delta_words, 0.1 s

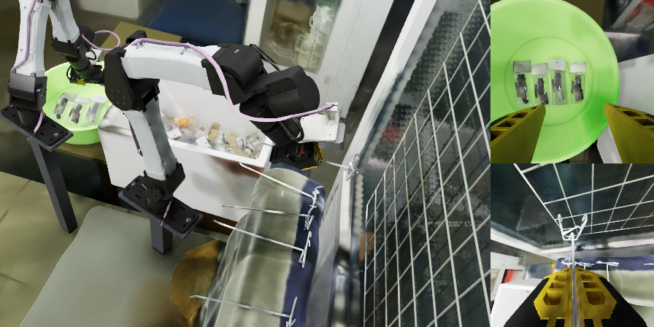R 207 620 548, 73 68 -3, -21 19 -96, 3. L -402 1086 1236, 15 92 38, 99 -11 -12, 80. Camera 1300, 9 76 64, 99 -12 0

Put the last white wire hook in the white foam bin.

R left 10 down 10 away 24 tipaway 2 cw 2 tipleft 3 close 3 L left 19 up 33 away 1 tipaway 2 tipleft 1 open 1
